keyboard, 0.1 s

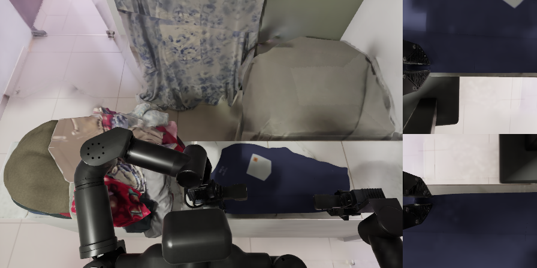R 483 1042 198, 3 100 7, -1 -7 100, 9. L 68 1042 194, 29 95 -7, 1 -7 -100, 9. Camera 1103, -1 89 45, 100 1 0

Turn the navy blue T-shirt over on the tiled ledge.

R> d2 r19 s5 i1 x9 L> d2 r19 s5 k2 x9
